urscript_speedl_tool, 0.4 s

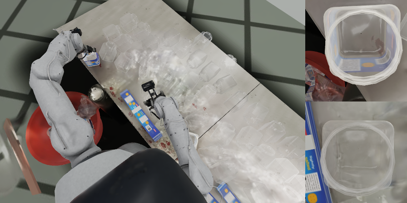R 3 874 333, -26 82 51, 89 0 46, 120. L -463 874 678, -10 90 43, 98 1 19, 119. Camera 997, 0 94 34, 100 0 0

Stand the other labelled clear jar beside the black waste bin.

speedl(in_tool([0.068, 0.002, -0.156, 0.00, 0.00, 0.00]), a=5) # right
rq_move(0) # right
speedl(in_tool([-0.025, 0.085, -0.193, -0.15, 0.01, 0.27]), a=5) # left
rq_move(1) # left
